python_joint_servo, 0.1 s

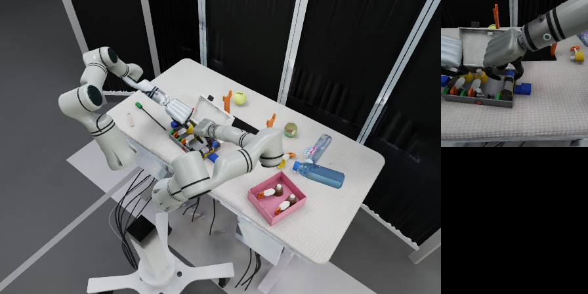R joints 67 -88 30 -86 -60 -4 -62, 348 44 62, -19 -12 -97, 11 98 -14, 39, tips -17 94 114, -33 127 135, -29 87 77, -41 86 60, -60 81 54. L joints -51 -77 4 -54 141 68 -12, 365 200 57, -12 -1 -99, 1 -100 0, 0, tips 12 98 101, 39 103 131, 36 84 80, 49 85 63, 64 81 53. Camera -328 -574 1150, 50 40 -77, 63 -78 0
right.servo_j([1.177, -1.542, 0.525, -1.495, -1.052, -0.071, -1.079])
right.gripper.move(0.039)
right.move_thumb(-0.017, 0.094, 0.114)
right.move_index(-0.033, 0.127, 0.135)
right.move_middle(-0.029, 0.087, 0.077)
right.move_ring(-0.041, 0.086, 0.060)
right.move_little(-0.060, 0.081, 0.054)
left.servo_j([-0.894, -1.336, 0.076, -0.938, 2.453, 1.189, -0.205])
left.gripper.move(0.000)
left.move_thumb(0.012, 0.098, 0.101)
left.move_index(0.039, 0.103, 0.131)
left.move_middle(0.036, 0.084, 0.080)
left.move_ring(0.049, 0.085, 0.063)
left.move_little(0.064, 0.081, 0.053)

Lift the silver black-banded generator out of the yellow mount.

right.gripper.move(0.046)
left.servo_j([-0.891, -1.341, 0.078, -0.936, 2.455, 1.186, -0.200])
left.move_index(0.039, 0.103, 0.132)
